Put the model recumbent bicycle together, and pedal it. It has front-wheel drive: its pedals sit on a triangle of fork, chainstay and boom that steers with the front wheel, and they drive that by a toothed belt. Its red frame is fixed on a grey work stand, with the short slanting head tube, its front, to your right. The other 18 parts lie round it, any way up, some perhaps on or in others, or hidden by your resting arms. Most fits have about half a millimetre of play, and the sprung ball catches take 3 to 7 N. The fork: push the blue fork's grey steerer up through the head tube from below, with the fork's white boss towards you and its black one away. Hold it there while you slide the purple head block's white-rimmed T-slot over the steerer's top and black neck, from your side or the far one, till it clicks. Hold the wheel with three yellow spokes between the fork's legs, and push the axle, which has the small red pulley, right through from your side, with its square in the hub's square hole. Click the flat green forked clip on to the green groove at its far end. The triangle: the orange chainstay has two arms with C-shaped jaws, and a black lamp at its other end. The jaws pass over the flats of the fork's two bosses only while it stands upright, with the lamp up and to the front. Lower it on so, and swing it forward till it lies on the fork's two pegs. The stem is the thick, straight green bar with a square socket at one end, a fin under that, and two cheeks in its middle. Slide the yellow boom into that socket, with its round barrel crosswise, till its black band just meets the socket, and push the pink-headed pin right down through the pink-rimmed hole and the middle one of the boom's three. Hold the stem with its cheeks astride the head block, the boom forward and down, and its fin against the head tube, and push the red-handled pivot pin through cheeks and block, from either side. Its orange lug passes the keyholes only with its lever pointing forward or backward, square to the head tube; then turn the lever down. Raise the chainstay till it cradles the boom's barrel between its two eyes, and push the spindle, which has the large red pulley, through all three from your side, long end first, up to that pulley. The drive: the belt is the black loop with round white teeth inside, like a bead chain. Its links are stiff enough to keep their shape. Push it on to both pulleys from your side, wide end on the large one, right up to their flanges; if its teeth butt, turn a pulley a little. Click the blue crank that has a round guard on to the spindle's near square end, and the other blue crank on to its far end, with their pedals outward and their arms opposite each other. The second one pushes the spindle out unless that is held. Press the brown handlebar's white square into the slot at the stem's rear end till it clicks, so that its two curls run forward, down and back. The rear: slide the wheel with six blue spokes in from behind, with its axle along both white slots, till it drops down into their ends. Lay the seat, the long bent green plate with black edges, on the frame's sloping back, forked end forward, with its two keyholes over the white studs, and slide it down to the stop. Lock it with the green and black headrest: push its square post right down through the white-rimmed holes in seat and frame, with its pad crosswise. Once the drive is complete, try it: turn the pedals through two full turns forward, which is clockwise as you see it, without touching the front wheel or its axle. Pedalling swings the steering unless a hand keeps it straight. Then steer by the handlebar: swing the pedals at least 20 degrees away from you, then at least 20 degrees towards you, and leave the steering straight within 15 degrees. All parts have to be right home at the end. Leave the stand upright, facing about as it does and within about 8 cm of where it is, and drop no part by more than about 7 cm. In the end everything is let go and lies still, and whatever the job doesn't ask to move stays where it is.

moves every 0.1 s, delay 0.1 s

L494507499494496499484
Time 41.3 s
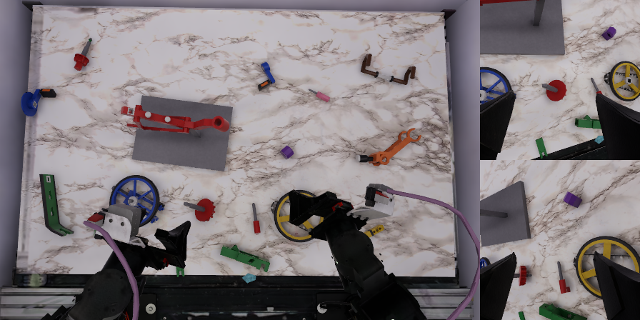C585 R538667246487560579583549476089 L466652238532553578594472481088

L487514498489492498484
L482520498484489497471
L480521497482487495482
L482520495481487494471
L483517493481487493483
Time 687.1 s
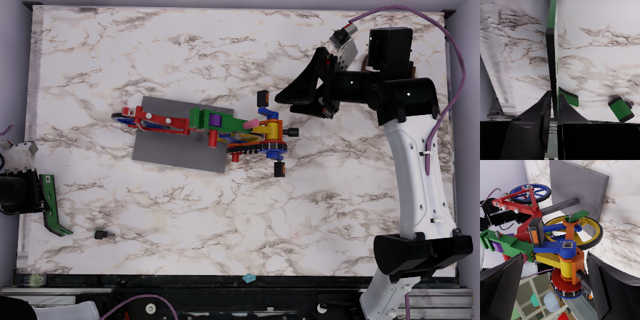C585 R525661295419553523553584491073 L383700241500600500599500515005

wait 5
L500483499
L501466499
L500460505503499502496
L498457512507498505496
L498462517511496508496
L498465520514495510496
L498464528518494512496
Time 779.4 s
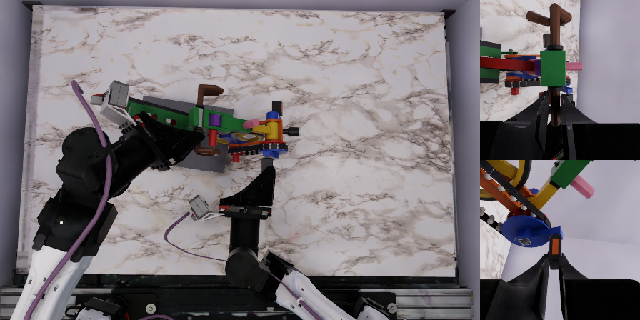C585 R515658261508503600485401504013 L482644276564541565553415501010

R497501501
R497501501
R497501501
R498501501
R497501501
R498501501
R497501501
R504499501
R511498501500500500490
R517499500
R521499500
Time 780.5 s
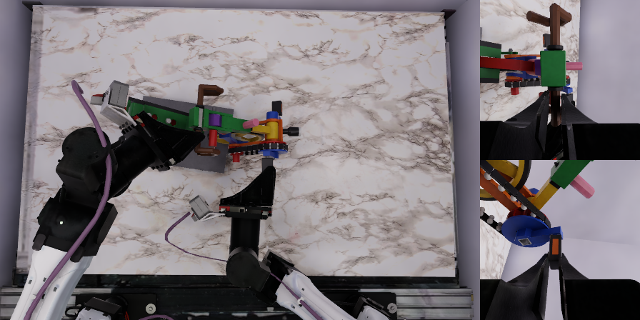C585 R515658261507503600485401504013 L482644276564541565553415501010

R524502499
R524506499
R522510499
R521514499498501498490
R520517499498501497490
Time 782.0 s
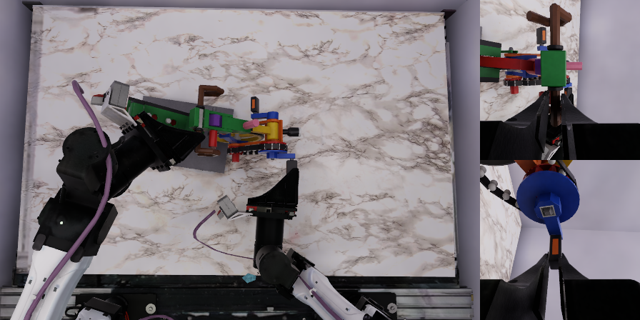C585 R528666260509499600491400500012 L482644276564541565553415501010

R480536500494495492490
R475530500495494494490
R472524500496494496490
R469519500497494497490
R466516500497494497490
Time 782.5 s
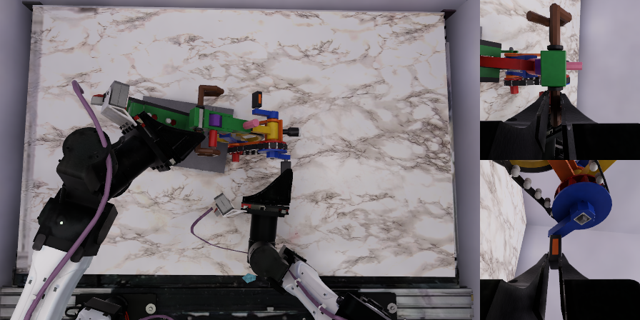C585 R525674260512502599487401503012 L482644276564541565553415501010

R463512501498493498490
R461508501498492498490
R459504502498491498490
R459500502498490498490
R459495503499490499490
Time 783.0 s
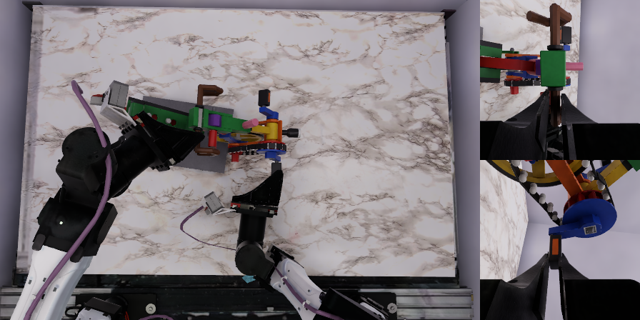C585 R521676260515502599486401505012 L482644276564541565553415501010

R458490504499489500490
R459485504500489501490
R461480504501490502490
R467477503501491503490
R475474502502493503490
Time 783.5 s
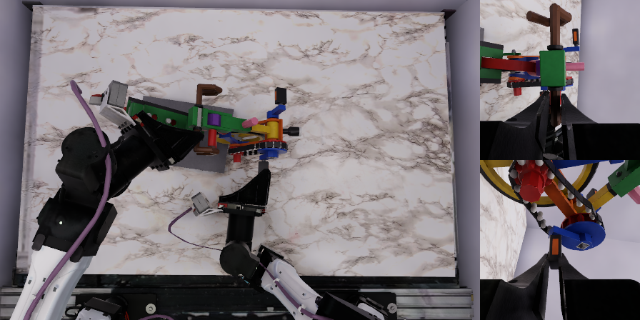C585 R513674260511504599483402506012 L482644276563541566554416501010

R484474501501496502490
R490472500500497501490
R494470500
R498469500
R503471500
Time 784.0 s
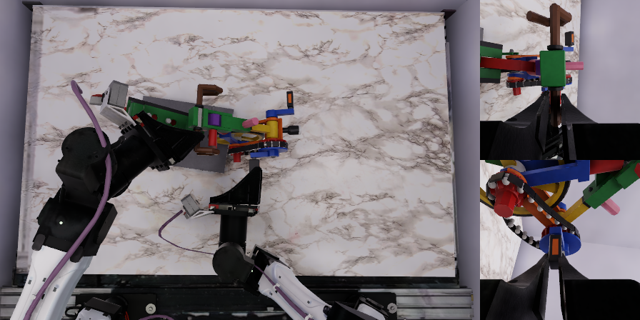C585 R509667261506504600484401505012 L482644276564541565553416501010

R507474501501500501490
R511478501
R513480500
R516484500499501499490
R518487500
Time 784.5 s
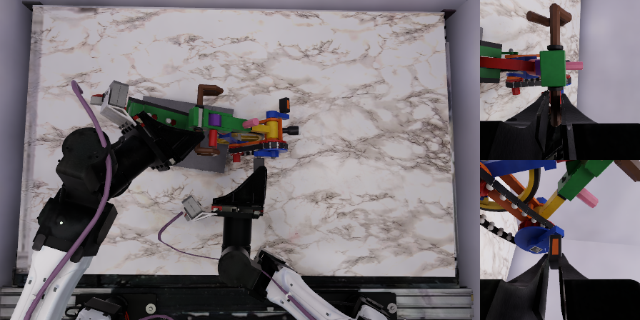C585 R512659261507502600488401503012 L482644276564541565553415501010

R519493500499500497490
R520496499
R520500499
R521502499
R523506499
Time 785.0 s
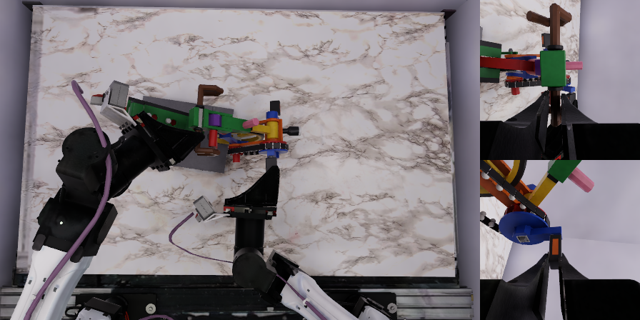C585 R518657261506502600487401503012 L482644276564541565553415501010

R523510499498502497490
R522514499498502497490
R521518498497501497490
R518522498497501496490
R516525498497500496490
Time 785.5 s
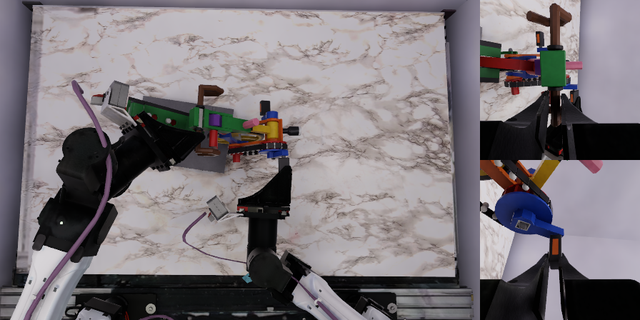C585 R524659261506502600488401502013 L482644276564541565553415501010

R512528498497500496490
R509530498497500496490
R505533498496500495490
R503536498496500494490
R499539499495500493490
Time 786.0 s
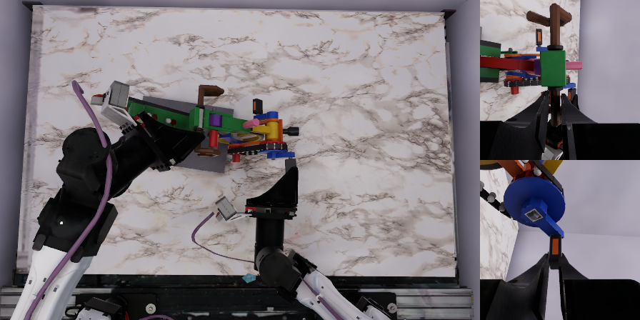C585 R527662260507500600490400500012 L482644276564541565553415501010

R495540499495499493490
R490539499494498493490
R486536500495496493490
R481532500495495494490
R476529499496494495490
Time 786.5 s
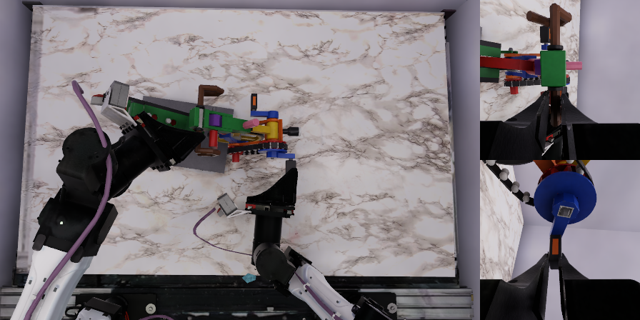C585 R528670260511500599489401502013 L482644276564541565553415501010

R472526500496494495490
R469521500496494496490
R466516500497494497490
R464513501497493497490
R467511501497492497490
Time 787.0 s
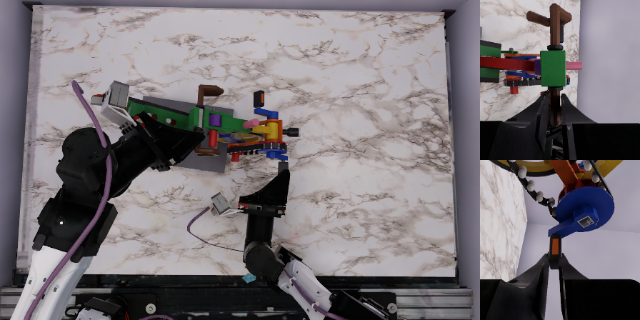C585 R524675260513501599487401503013 L482644276564541565553415501010

R466509503497490497490
R466506503498490497490
R465505503498490498490
R465505503498489498490
R463501504498489498490
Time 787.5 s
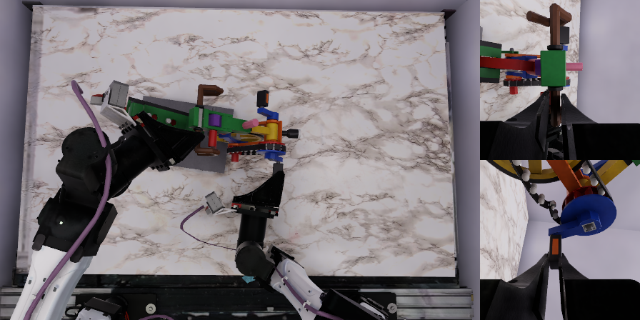C585 R522675259516502599487401504013 L482644276564541565553415501010

R461497505498489499490
R463497505499489499490
R464498506499488499490
R465498507500486500490
R465498507500486500490
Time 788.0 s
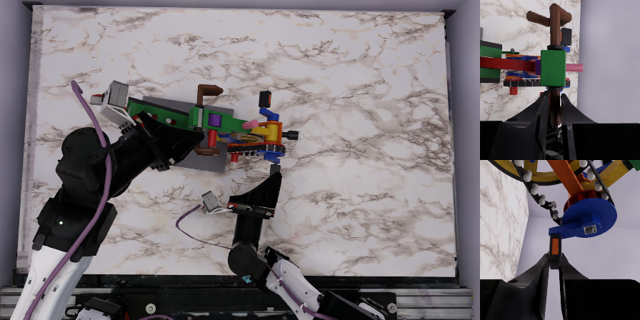C585 R521675259519503598486401506012 L482644276564541565553415501010

R465498507500486500490
R465498507500486500490
R466497507500486500490
R466497507500485500490
R466497507500485500490
R466497507500485500490
R474499506500486500490
R482501506499486500490
R491503506499486500490
R500505505499486499490
R495505504499486499490
R488505503499488498490
